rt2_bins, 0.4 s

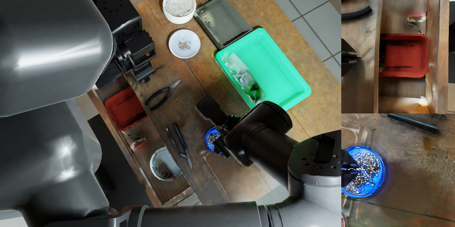R 332 -185 20, -2 8 -100, 99 17 -1, 2. L 233 118 20, 0 1 -100, -3 100 1, 4. Camera 126 -227 961, 13 21 -97, 85 -52 0

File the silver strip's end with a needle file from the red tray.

0 128 128 127 129 128 127 212 128 128 127 128 128 129 212
